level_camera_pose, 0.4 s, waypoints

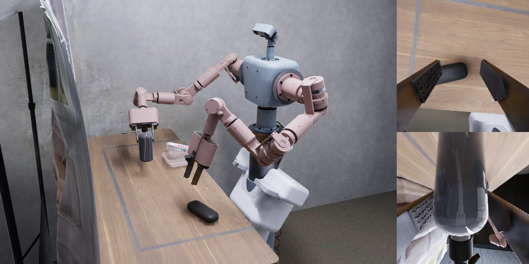R -264 689 1786, 15 54 -83, 98 -1 17, 69. L -31 730 1440, -34 93 -13, -46 -4 89, 62. Camera 889, 0 34 94, 100 0 0
R434672697515554417598499517069 L492683610466593487454496589062

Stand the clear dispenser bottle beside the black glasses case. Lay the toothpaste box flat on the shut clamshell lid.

R434672697515554417598499517060 L509679586474594477435501576062
